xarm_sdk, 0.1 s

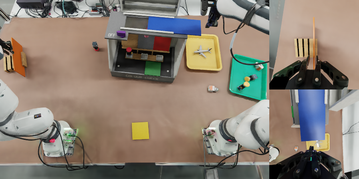R 522 -379 396, 9 -5 -99, 99 -11 10, 1. L 530 914 143, 1 1 -100, 33 -94 0, 26. Camera -88 16 1042, 35 1 -94, 0 -100 -1
right.set_servo_cartesian([521.8, -378.6, 396.0, 174.3, 2.4, 83.2])
right.set_gripper_position(5)
left.set_servo_cartesian([530.3, 914.0, 143.3, -179.8, -0.4, 19.4])
left.set_gripper_position(259)

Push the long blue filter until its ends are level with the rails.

right.set_servo_cartesian([529.4, -374.2, 397.2, 172.2, 3.0, 82.2])
right.set_gripper_position(6)
